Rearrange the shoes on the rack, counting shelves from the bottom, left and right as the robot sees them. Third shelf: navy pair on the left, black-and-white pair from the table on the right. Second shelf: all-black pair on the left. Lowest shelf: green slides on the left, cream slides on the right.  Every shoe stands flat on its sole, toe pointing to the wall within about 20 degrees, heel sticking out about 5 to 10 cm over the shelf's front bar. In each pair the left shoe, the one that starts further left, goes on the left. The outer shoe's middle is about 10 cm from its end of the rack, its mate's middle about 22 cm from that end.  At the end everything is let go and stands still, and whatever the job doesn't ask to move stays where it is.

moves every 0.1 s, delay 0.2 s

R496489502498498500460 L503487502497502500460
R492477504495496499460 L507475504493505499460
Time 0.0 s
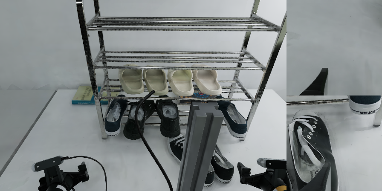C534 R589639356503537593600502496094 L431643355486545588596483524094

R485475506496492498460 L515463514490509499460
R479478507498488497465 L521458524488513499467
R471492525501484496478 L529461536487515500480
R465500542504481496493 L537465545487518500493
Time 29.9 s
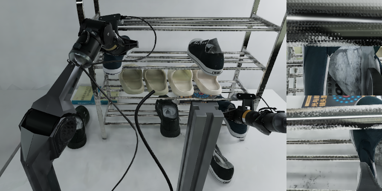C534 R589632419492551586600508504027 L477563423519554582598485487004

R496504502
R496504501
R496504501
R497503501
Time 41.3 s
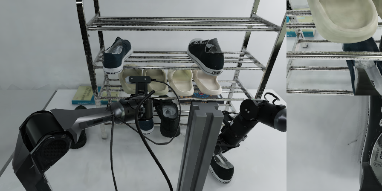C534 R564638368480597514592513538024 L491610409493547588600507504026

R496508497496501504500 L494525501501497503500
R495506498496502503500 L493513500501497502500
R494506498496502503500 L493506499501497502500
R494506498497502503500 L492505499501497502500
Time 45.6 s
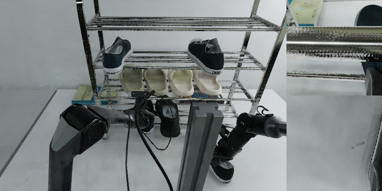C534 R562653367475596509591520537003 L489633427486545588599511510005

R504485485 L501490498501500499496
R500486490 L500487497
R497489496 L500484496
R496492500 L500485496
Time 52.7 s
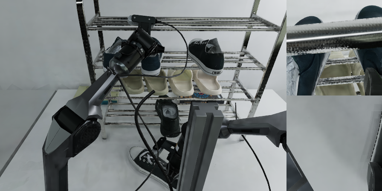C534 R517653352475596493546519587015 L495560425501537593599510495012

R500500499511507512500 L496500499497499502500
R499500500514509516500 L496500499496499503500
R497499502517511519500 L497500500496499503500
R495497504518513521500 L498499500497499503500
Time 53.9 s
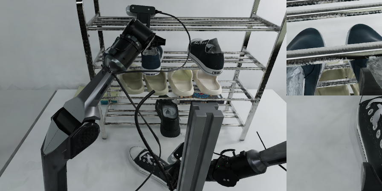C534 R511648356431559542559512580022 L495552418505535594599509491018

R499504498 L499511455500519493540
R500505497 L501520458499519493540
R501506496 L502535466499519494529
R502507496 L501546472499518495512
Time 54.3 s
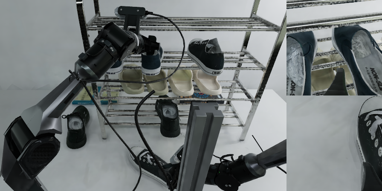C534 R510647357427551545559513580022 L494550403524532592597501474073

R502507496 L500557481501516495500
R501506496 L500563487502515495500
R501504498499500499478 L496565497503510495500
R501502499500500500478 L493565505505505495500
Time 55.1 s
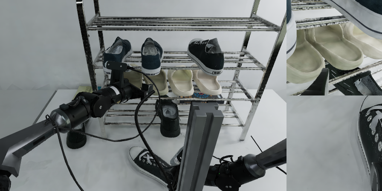C534 R511648356427552544558513580003 L491584397550520584587490451093

L492535525500480504500
R501495499 L494537524498475505500
R501490499 L497538523497471507500
R502487499 L499531518495472507500
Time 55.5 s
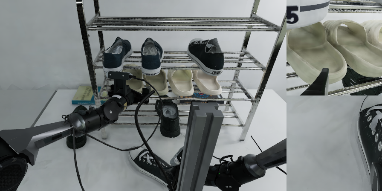C534 R511648356427552544558513580003 L489592407533514593594491468093

R502484499 L500523514495475506500
R500485500 L501517510496481506500
R498487502502500503498 L503515507496485505500
R496487503503500503498 L504512504496492504500
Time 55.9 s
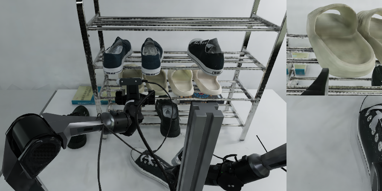C534 R512648355428555543559514580003 L489600413501516599600496500093

R496487503503500503498 L504510501497498503500
R496487503502500503498 L505508499497501502500
R496487503502500504498 L506507499498503502500
R495488503502500504498 L506507499498503502500
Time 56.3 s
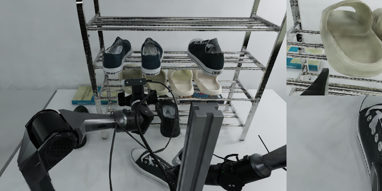C534 R513647354429556543559514580003 L488602415489518598599499512093

R495489503502500504498 L507507499498503502500
R495490503502500503498 L506507499498503502500
R496491503502500503498 L506506499498503501500
R497494502 L504504499
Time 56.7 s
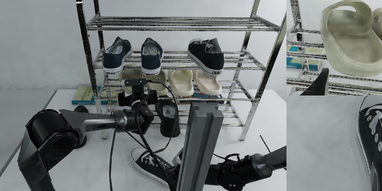C534 R513647354428555543559514580003 L488602415489518598599499512093

R498497501 L502503499
R499498501 L500502499
L500501499
L500500500
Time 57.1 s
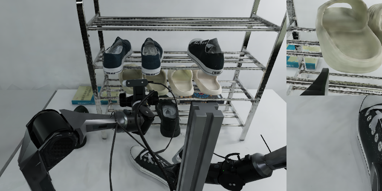C534 R512645355427553543558514580003 L489603415491519598600500510093

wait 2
R507489500500501500498 L496506513500499500500
R515477501500502500498 L492513525
R527463500499504500498 L489513535
R537456500497506499498 L489508539
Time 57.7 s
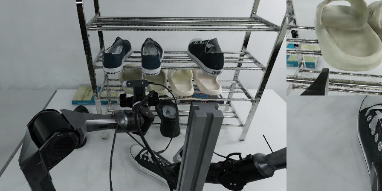C534 R512642355427552544558515580003 L489605416491520598600501509093

R545452497497507498498 L492501534
R550450495496508497498 L494499529
R553450493496510497498 L496500518
R554450491496511497498 L498500510
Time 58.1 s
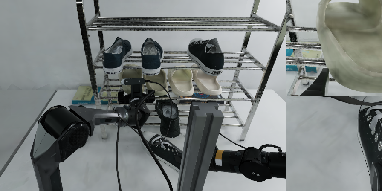C534 R524625355428550549563516576003 L486609427490520597600501510093

R556452494496515497498 L498501505
R558453497497517497498 L499500504
R560454502498521496498 L499500504
R560454504498523496498 L499500504
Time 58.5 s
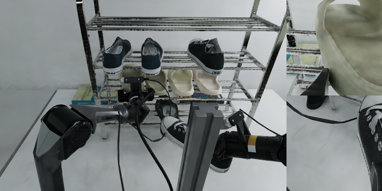C534 R540606353435550557573518567003 L486609430491520598600501509093

R559452505498526496498 L499500503501499500460
R558452507498527496498 L499501502501499500460
R551452510500526496498 L499501501500499500460
R543452513500525496498 L498500500500499501460
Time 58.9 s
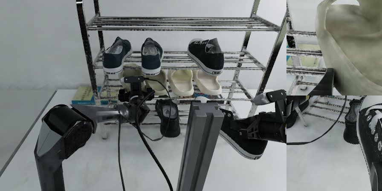C534 R559587354452550573587516546003 L486609430491519598600500510084

R530453522501521496498 L498501500500499501460
R520452529501517496498
R509459539501513498498 L500497495
R504466547501511498498 L501494490
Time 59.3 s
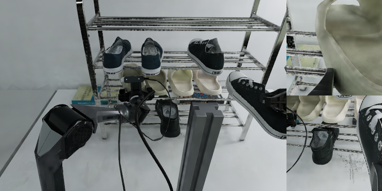C534 R574567358476546585597514520003 L486609431491519598600500510084

R502478560499511498498 L501492486
R500484569498510499498 L502490483
R497491576498508499498 L502491485
R494496578498506500498 L501491490
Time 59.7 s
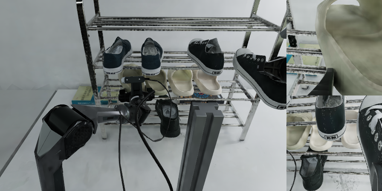C534 R576554373487544589599512508003 L486608429489520597599501511084

R494502577497505501498 L500491493
R496505574496504502498 L500491494
R497506566496504503498 L500491494
R498506558496503503498 L500491494
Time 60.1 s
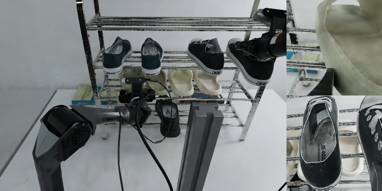C534 R575553399495547588599511500003 L487608427489520597599502511084

R499507543496502503498 L500492496
R500508531496501503498 L500493498
R500513517496500502498 L500494499
R499516509497500501498 L499496500
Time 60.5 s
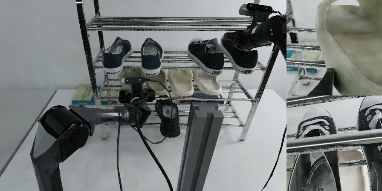C534 R575554419497549587599513496003 L487608426489521597599501511084

R499513504 L499497500
R499509502 L499498500
R499504500
R500502499
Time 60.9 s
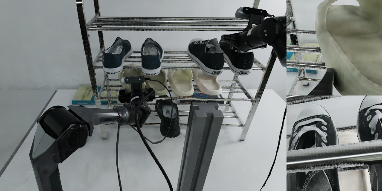C534 R575558422497551586599514495003 L487607426489520597599501511084

R500502499
R500502498
R500502498
hold
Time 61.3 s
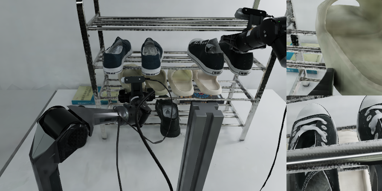C534 R575558422497551586599514495003 L487606426489520597599501511084

hold
hold
hold
R500501500500500500516 L492496492503502500490
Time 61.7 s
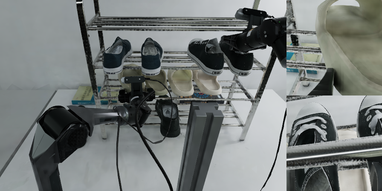C534 R575558422497551586599514495003 L487606426489520597599501511084

R500501500500500500516 L484492485505503500490
R498499500499500500511 L479491475506505500490
R498504501496500500500 L479491469507507500490
R498505502494500500500 L482496455505511499490
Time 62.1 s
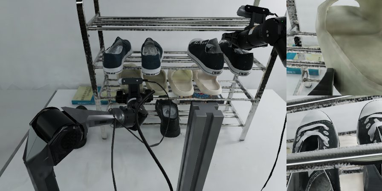C534 R575555421496547588599515496017 L484605422492517598600501508084

R499508504493500499500 L486502444504515499490
R500509503493500499500 L489505434502519499490
R500509501493500499500 L494507428502522499490
R500506494495500499500 L499508424502525498490
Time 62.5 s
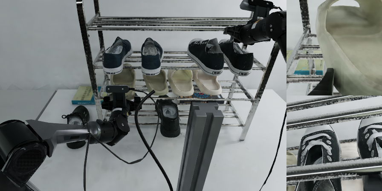C534 R575550421496545589599516496018 L475602407503510599600501497084

R501504487496500500500 L501509423503526498490
R500503479497499500500 L505513429503526499490
R498502473498498500500 L508516437502525499490
R488501467501494498540 L511522450500522501490
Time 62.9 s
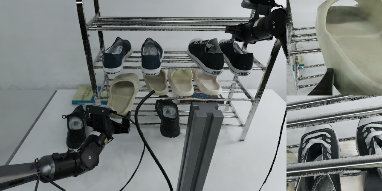C534 R576548418497546589599515496018 L472603381530505595595499470084

R477501464503489497540 L513527460498520501490
R472507464504486497540 L513531473495515502490
R472514466504486497540 L513536482492511504490
R473526471503487498529 L511535494490506505490
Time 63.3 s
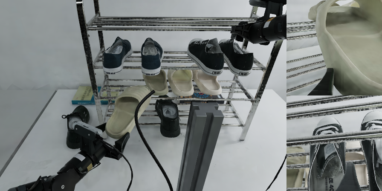C534 R573544406491539592599514504058 L474608364552501586586499448084

R475535475502487499512 L508534502490501504490
R479548481502488499500 L505533514490496504490
R481556486502488500500 L502531522492492504490
R484565494503490500500 L498527533495488503490
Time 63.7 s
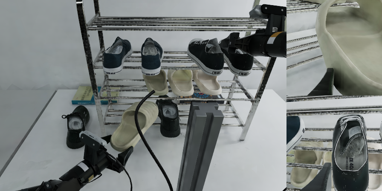C534 R565548395478531593597512519093 L477619362557512581582499443084

R485571499504491500500 L495526541497485502490
R487574510505495500500 L491522550499483500490
R488575518505497500500 L490516556502483499490
R483569528505502500500 L489508564504483497490
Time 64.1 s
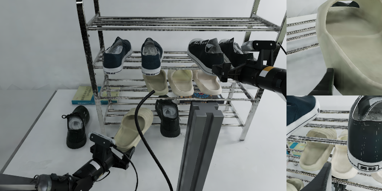C534 R560567391467524591594510531093 L476630372545521587589501454084

R477561533504504500500 L488505569505484497490
R481545526501505499500 L491500548504489497490
R478543525498510496500 L490500543502490497490
R471543524496513495500 L488502544500490497490
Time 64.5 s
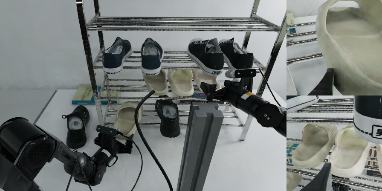C534 R555584399468513594595508531093 L474635391529520594596502470084

R467543523495516494500 L486506544499490497490
R466541520494517494500 L486511538497491498490
R468531514495515494500 L491519524497494499490
R471527509495512494500 L495525514497496499490
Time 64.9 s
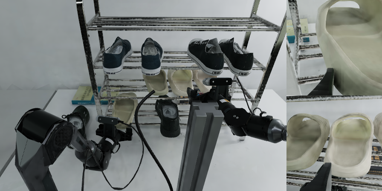C534 R547594407484514598599505516093 L471634405520518596598499480084

R480522505495506496500 L497528508
R486517502496501497500 L498525506
R490514501497498498500 L498515505
R490512500497497498500 L498510504
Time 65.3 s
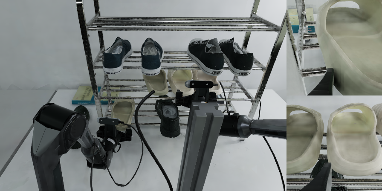C534 R541599410499517599600502501093 L470642409516521596599499483084

R489513500497497498500 L497508503
R489513500497497498500 L497507503
R491511500497497499500 L497507502
R493507500498498499500 L498507502
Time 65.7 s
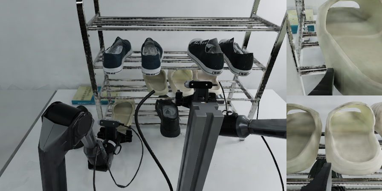C534 R541600411500517599600501500093 L470643409517519597599499483084

R495504500 L498506502
R497502500 L498505501
L498505500
L498504499
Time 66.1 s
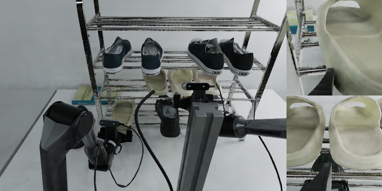C534 R539602411499519598600500501093 L470644410516518597599498484084

L498504499
L498503499
L498503499
L498503499
L499502499
L499502499
L499502499
L499502500
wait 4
R499507513 L500501500500501500514
R498514526 L500501500500501500511
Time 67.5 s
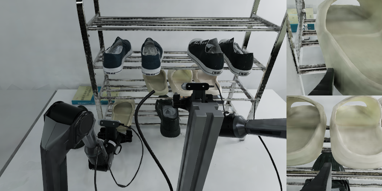C534 R539602411498519598600500502093 L470644410516519597599498484084

R497515535 L500501499500500500509
R498512539 L502497499
R498505533 L503493489
R499501527 L503491479501501501500
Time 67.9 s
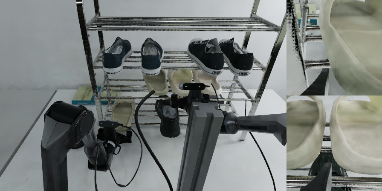C534 R538607418499521598600499501093 L468646410515521597599497485093

R499498516 L503488473
R500498508 L501484472502501500500
R501498503 L500484475502500501500
R501498501 L500484478501500501500
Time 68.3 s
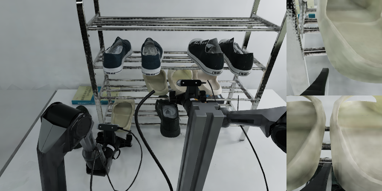C534 R538608426498520598600500502093 L469646403516524596599497484093

R501498501 L494484486498499501500
R501498501 L488485493495499501500
R501498501501500501460 L472488494494496501500
R501499501501500501460 L458491493494494502500
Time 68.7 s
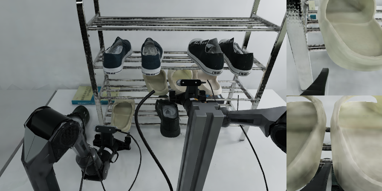C534 R538608427498520598600500502093 L468642397515525596599497485093

R501500500500500500460 L444494491495491502500
R501500500500500500460 L436496491496489503500
R501500500500500500460 L436497493497489503500
L439497494498489502500
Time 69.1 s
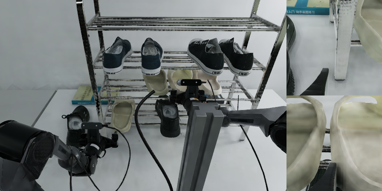C534 R538608427498520598600500502084 L452640395505533594600497496093

R501496496 L447497498499491502500
R501493493 L454497502499492502500
R501491490 L463496504499494502500
R502489487 L470495507500495501500
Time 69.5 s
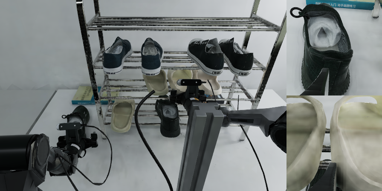C534 R538608427498520598600500502084 L431641394491537592599499510093

R501491490 L482495506
R501493493 L492495505
R501495496 L498494505
R501495497 L500494505
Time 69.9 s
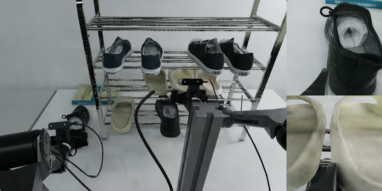C534 R538606424497520598600500503084 L422641394485539591599500517093

R501495497 L500494505
R501495497 L500494505
R502495498 L500495504
R502497499 L500497502
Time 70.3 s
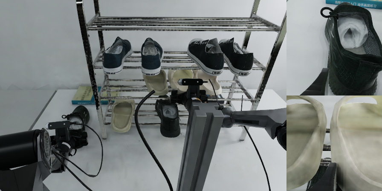C534 R538606424497521598600500503084 L421641395485539591599500517093

R502498500
hold
hold
hold
